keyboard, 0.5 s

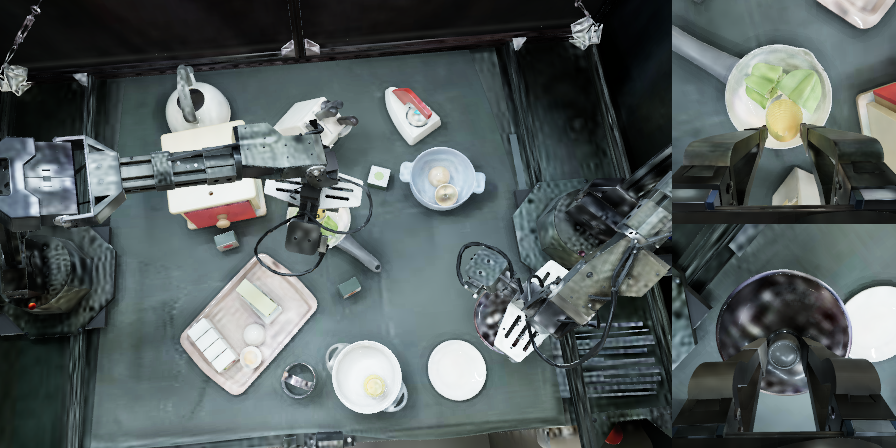R 284 808 70, 3 100 2, -62 3 -78, 25. L -40 827 270, -4 100 -2, -99 -4 14, 27. Camera 909, -1 96 27, 100 1 0

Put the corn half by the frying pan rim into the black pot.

R> x25 L> d17 r18 s66 k1 q11 l1 x27
